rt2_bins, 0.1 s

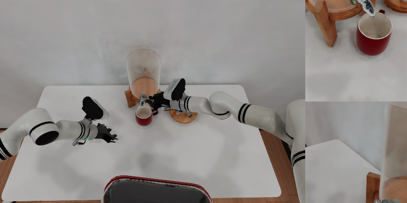R 497 -36 167, 49 67 -56, 81 -59 -1, 17. L 362 144 136, 27 -32 -91, -77 -64 0, 32. Camera 92 -3 817, 52 -6 -85, -9 -100 1

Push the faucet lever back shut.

0 129 128 128 128 127 130 187 128 128 128 128 128 128 114
